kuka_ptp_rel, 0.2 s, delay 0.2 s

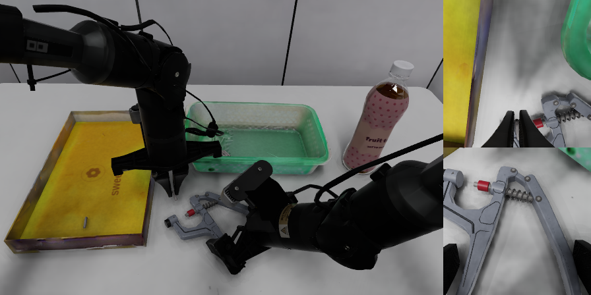R joints 43 114 -38 -8 -25 3, 288 -24 15, 46 52 -72, 74 -67 -1, 98. L joints -35 119 -86 2 60 -51, 337 82 52, -1 1 -100, 27 -96 -1, 3. Camera 15 2 445, 73 0 -68, 1 -100 1

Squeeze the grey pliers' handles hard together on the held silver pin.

R: GRIP(99.2)
L: PTP_REL {A1 -0.40, A2 0.41, A3 0.58, A4 0.02, A5 -0.88, A6 -2.43}
L: GRIP(0.0)
